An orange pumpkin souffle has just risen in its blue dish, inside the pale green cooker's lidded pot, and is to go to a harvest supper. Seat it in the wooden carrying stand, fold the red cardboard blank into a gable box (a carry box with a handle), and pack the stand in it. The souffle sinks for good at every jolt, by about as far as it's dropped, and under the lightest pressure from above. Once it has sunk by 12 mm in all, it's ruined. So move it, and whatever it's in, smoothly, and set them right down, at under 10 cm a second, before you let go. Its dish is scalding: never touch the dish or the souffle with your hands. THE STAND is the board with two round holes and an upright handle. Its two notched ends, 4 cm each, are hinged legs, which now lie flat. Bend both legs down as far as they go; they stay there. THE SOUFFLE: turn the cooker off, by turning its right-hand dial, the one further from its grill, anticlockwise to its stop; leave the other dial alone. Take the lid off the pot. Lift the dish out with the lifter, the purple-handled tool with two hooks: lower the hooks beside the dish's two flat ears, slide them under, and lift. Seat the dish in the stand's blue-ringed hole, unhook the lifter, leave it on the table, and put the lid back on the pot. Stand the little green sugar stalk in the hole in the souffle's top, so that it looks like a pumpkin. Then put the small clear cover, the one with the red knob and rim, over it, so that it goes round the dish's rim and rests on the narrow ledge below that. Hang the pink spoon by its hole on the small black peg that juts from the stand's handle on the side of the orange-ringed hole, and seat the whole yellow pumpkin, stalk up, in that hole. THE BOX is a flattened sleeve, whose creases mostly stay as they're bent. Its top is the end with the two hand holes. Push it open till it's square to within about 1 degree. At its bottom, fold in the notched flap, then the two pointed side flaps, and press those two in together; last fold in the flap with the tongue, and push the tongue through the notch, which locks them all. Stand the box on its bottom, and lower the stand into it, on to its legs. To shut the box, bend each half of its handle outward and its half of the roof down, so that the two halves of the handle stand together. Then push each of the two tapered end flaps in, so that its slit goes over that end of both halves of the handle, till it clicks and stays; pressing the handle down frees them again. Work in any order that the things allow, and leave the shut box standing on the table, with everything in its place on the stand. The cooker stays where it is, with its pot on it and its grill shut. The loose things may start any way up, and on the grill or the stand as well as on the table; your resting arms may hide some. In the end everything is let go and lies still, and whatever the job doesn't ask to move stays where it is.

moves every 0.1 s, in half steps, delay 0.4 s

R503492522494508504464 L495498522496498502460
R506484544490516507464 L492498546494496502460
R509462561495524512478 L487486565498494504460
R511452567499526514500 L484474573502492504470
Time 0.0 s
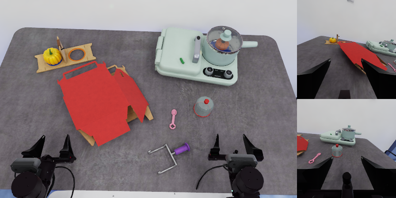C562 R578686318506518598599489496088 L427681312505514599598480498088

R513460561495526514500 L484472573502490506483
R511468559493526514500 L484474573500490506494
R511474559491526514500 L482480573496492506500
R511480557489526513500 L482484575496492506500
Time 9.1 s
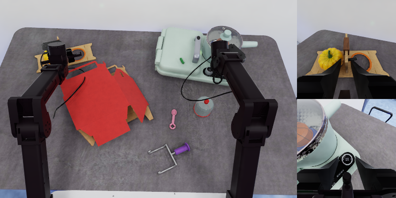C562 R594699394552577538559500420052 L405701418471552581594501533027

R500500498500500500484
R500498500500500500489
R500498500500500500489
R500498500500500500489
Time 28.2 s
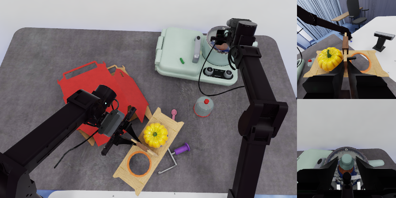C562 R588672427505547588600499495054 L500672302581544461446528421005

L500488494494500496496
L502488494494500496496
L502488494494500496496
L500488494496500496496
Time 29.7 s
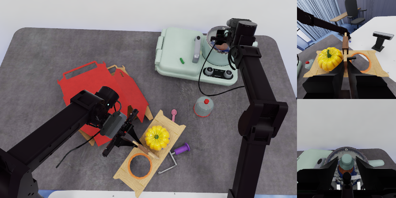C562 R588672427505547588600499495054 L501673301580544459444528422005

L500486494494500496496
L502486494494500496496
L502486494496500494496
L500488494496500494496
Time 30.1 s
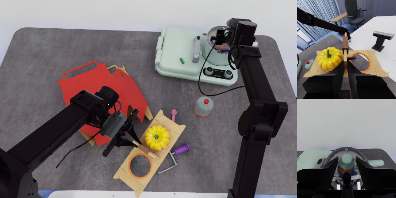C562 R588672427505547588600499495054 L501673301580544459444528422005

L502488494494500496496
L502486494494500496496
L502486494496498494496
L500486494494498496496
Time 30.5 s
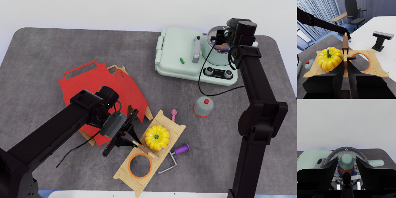C562 R588672427505547588600499495054 L501673301580544459444528422005

L502486494494500496496
L502484494494500496496
L500486494494500496496
R500500500500500500460 L500486494494500496496
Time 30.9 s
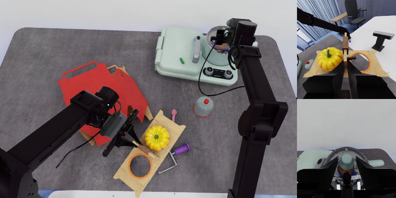C562 R588672427505547588600499495054 L501673301580544459444528422005

R500500500500500500460 L500486494494500496496
R500500500500500500475 L502488494494500496496
R500500500500500500485 L502488494494500496496
R500500500500500500486 L502486494496500494496
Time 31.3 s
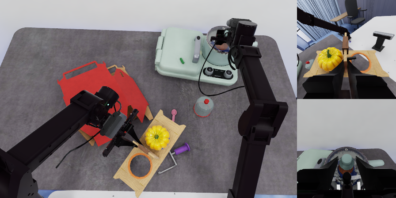C562 R588672427505547588600499495047 L501673301580544459444528422005

R500500500500500500486 L500486494496500494496
L500486494494500496496
L502486494494500496496
L502486494494500496496
L502488494494500496496
R502480498 L500486494496500496496
R502460498 L500486494496500494496
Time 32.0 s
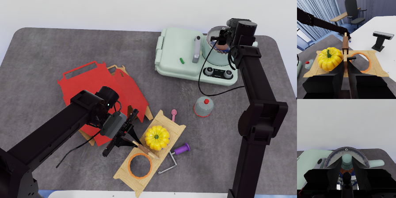C562 R588672427505547588600499495030 L501673301580544459444528422005

R519454477502506500490 L500488494494500494496
R536450458504510500490 L502486494494500496496
R536452464506510498490 L502486494494498496496
R544456462510512499490 L500486494494498496496
R547468452510512499490 L500486494496500494496
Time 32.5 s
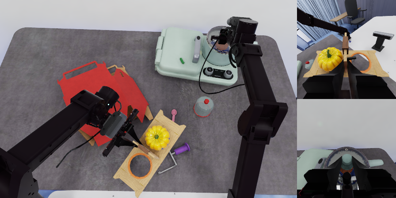C562 R588671426505550587600499495030 L501673301580544459444528422005

R547470448508512500490 L500486494496500494496
R555462449510514499490 L502486494494500496496
R555460447512514499490 L502484494494500496496
R551466449512512499490 L500484494494500494496
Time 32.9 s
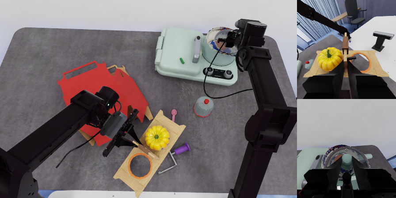C562 R595669418510551585599499489030 L501673301580544459444528422005

R551474451510512499490 L500488494494500496496
R551480449510512499490 L500486494494500496496
R549482448510512499490 L500486494494500496496
R547486450510512497490 L500486494494498494496
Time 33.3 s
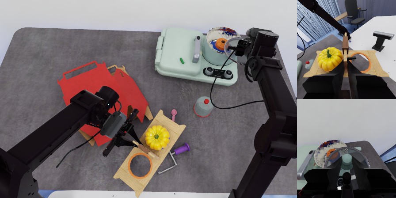C562 R604668407517551584598499481030 L501673301580544459444528422005

R547490452510510497490 L502488494496498494496
R546494454510510497490 L502486494496500494496
R547496452510510497490 L502484494496500494496
R545496452510510497490 L500484494494500496496
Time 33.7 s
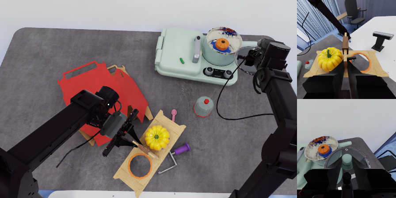C562 R614671396523551582596499473030 L501673301580544458444528422005

R542494454510510497490 L500484494494500496496
R538506462510508497490 L500484494494500496496
R534520468510506497490 L502486494494500496496
R530526471510504497490 L502486494494500496496
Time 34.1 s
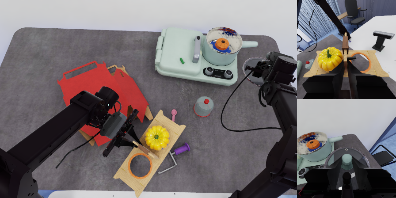C562 R623676385530552580594499466030 L501673301580544459444529422005

R521532485510502497490 L502488494494500496496
R512538497510500495490 L500488494494500496496
R504546502508498494490 L500486494494500496496
R504542504508498496490 L500486494494500496496
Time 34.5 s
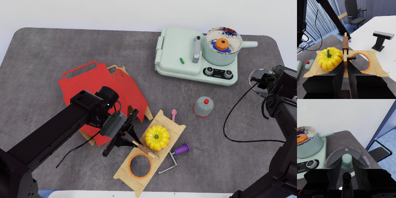C562 R630683376535551578591499459030 L501673301580544459444528422005

R504528508508498494490 L502486494494500496496
R504514508510498495490 L502488494494498494496
R504508508508498494490 L502488494494498494496
R502496506508498496490 L502486494496500494496
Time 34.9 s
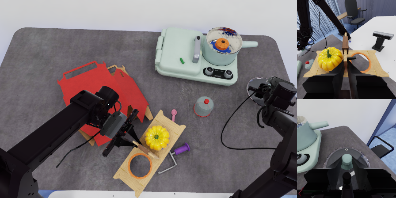C562 R631696374536551578591499458030 L501673301580544459444528422005

R502494506508498496490 L502482494496500494496
R502496506508498496490 L500482494494500496496
R502500506506498496490 L500482494494500496496
R502500504506498496490 L500484494494500496496
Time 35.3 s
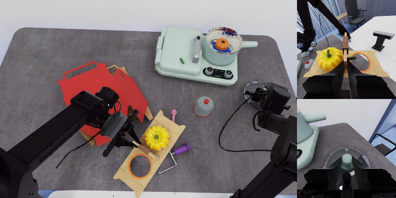C562 R632703374537550578591499458030 L501673301580544459444528422005

R502492504506498496490 L502486494494500494496
R500496504 L502486494496500494496
R500502502 L502486494496500494496
R500504500 L500486494494500496496
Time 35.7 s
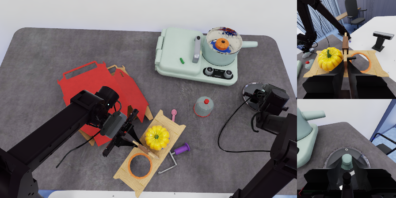C562 R632706374537549579591499458030 L501673301580544459444528422005

L500486494494500496496
L500486494494500496496
L502488494496500494496
L502488494496500494496
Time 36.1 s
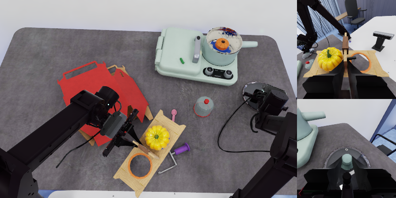C562 R632706375537547580591499458030 L501673301580544459444528422005

L502486494494500496496
L500486494494500496496
L500486494494500496496
L502486494494500496496
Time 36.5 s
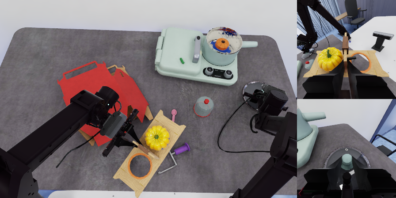C562 R632706375537546580591499459030 L501673301580544459444528422005

L502486494494498494496
L500486494494498494496
L502486494496500494496
L502484494496500494496
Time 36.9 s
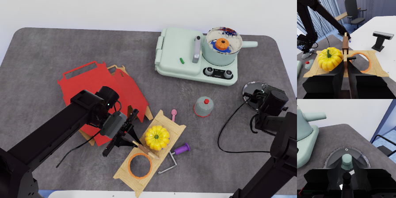C562 R632706375537546581591499459030 L501673301580544459444528422005

L500484494494500496496
L500484494494500496496
L502484494494500496496
L502486494494500496496
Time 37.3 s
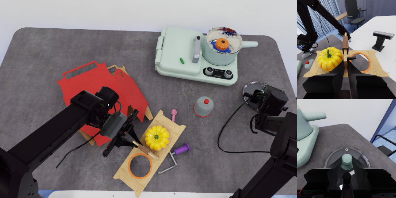C562 R632706375537546581591499459030 L501673301580544459444528422005

L500486494494500496496
L500486494494500496496
L502486494496500494496
L502488494496500494496
L502488494494498494496
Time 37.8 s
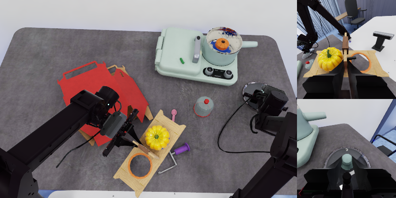C562 R632706375537546581591499459030 L501673301580544459444528422005

L500486494494498496496
L500484494494500496496
L502484494496500494496
L502484494494500494496
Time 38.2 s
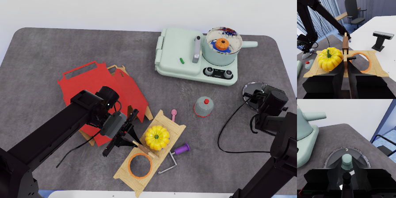C562 R632706375537546581591499459030 L501673301580544459444528422005

L500486494494500496496
L500484494494500496496
L502486494494500496496
L502488494494500494496
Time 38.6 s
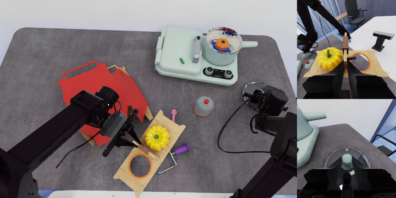C562 R632706375537546581591499459030 L501673301580544459444528422005

L500488494496500494496
L502486494496500494496
L502486494494500494496
L502486494494500496496
L502484494494500496496
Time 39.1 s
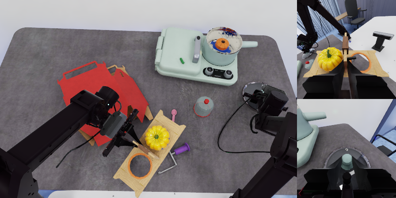C562 R632706375537546581591499459030 L501673301580544459444528422005

R500500500500500500519 L500484494494500496496
R500500500500500500519 L500486494494500496496
R500496502502500500512 L500488494494500496496
R504486508506500496500 L502488494496498494496
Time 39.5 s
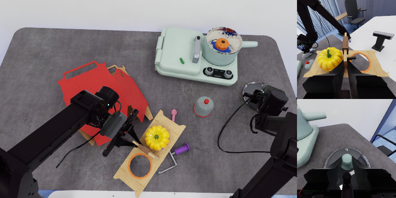C562 R632706375537546581591499459030 L501673301580544459444528422005

R504486508504500496500 L502488494496498494496
R504486508 L502486494494500494496
R502488508 L500484494494500496496
R502486508506500496500 L500484494494500496496
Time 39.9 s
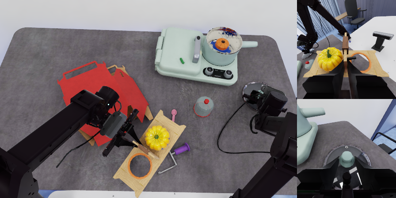C562 R632708374536549579591499459047 L501673301580544459444528422005

R504486508506500496500 L502484494494500496496
R496466496506500496500 L502486494494500496496
R491450484 L500486494494500496496
R474426467502496500500 L500488494494500496496
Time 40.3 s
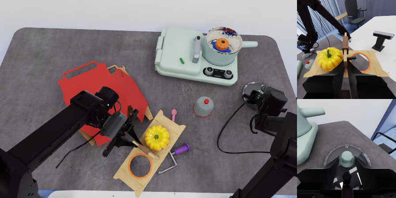C562 R631708374536549579591499459047 L501673301580544459444528422005

R458418456500494502500 L502488494494500496496
R444440459496486508500 L502486494494500494496
R436466467491482512500 L502486494496500494496
R428480468487478513500 L502486494496500494496
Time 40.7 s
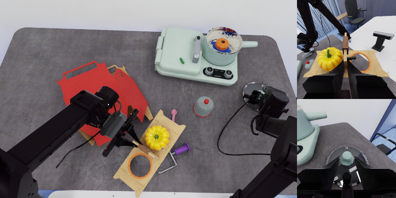C562 R630703371536549579591499459047 L501673301580544459444528422005

R453484484494486508500 L500486494494500496496
R455480484496486506500 L500486494494500496496
R445476475494484508500 L500486494494500496496
R431468470491480512500 L502486494494500494496
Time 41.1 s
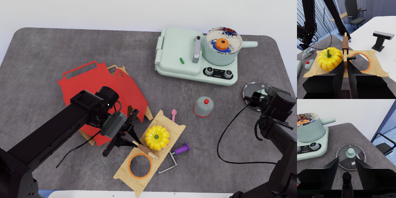C562 R621693362528555579594503465047 L501673301580544459444528422005

R453480484496484508500 L502486494494500494496
R455482484496484508500 L502486494496500494496
R445472479496482508500 L502486494496500494496
R433464474493480510500 L502486494494500496496
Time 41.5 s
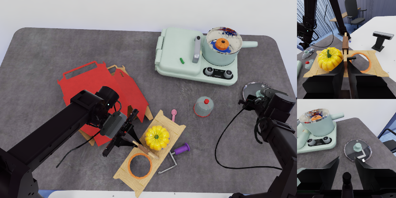C562 R612691358518560578596507472047 L501673301580544459444528422005

R455472488498484506500 L500486494494500496496
R457474486498486506500 L500486494494498496496
R445470477496482508500 L500488494494500496496
R433462474493478512500 L502486494494500494496
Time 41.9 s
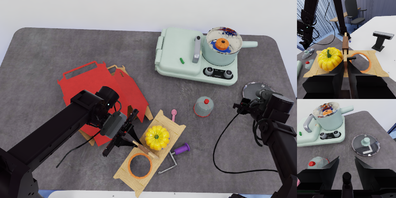C562 R600688351504567574597514482047 L501673301580544459444528422005

R455472486498484508500 L502486494494500494496
R455476484498486508500 L502486494494498494496
R445470477495484510500 L502486494494498494496
R431462472495480512500 L502484494496500494496
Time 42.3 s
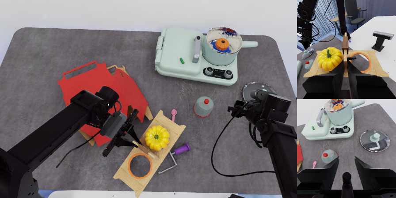C562 R591685346493571570598519491047 L501673301580544459444528422005

R455470484498486508500 L500482494496500494496
R455474484498486508500 L500482494494500496496
R445470479495484510500 L500484494494500496496
R431464472495480514500 L500484494494500494496
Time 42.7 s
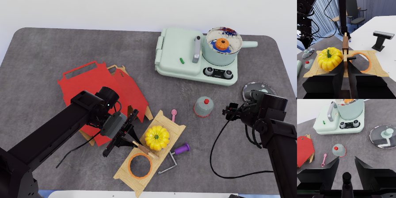C562 R581682341481574564597526499047 L501673301580544459444528422005

R455472484499486510500 L502486494496500494496
R455472482497486510500 L502486494494500496496
R443468477495484510500 L500486494494500496496
R429464470495480514500 L500486494494500496496
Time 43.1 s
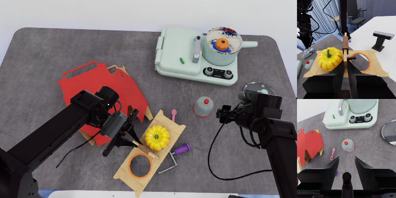C562 R571678336470576557595532506047 L501673301580544459444528422005

R455472482499486510500 L500488494494500496496
R455472482497486510500 L502486494494500494496
R445468477495484512500 L502486494496500494496
R429464470495480516500 L502486494496498494496
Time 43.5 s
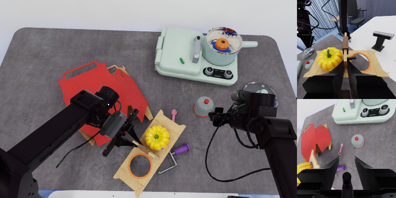C562 R561675331460577549591539513047 L501673301580544459444528422005

R455474482497488510500 L502486494494498496496
R461476486497488510500 L502484494494500496496
R459474486499488510500 L500484494494500496496
R455474484499486510500 L500486494494500496496
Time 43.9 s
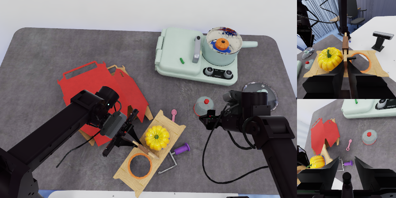C562 R551672326450577541587546519047 L501673301580544459444528422005

R463476486500490508500 L500488494494500496496
R468478490500492508500 L500488494494500496496
R480482497502494506500 L502488494494500494496
R484482499504494506500 L502486494494500494496
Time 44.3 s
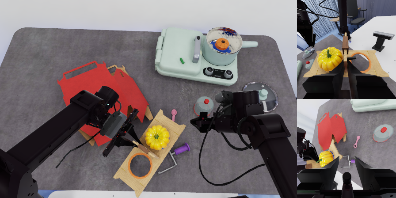C562 R543669322443575533582552523047 L501672301580544459444528422005

R482482497504494504500 L502486494496500494496
R480482497504494504500 L500486494494500496496
R482484497504494504500 L502486494494500496496
R482484497504494506500 L500486494494500494496
